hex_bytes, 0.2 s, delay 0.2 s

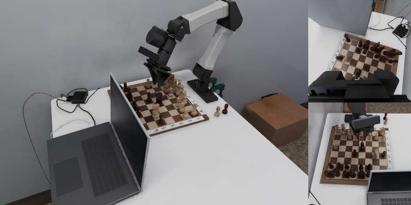R 14 516 786, -41 84 -35, -65 0 76, 28. Camera 644, 0 62 78, 100 0 0

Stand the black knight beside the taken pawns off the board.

80880B7FC7F580A7FE9DC
